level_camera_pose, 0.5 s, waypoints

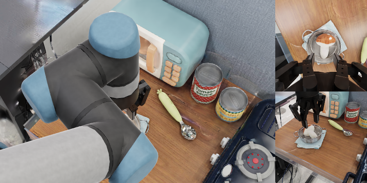R -36 752 372, 0 100 0, 82 0 57, 42. Camera 847, 0 86 51, 100 0 0
R491688343500600500582500557042

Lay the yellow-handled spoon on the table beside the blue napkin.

R518692357521597512584476549042
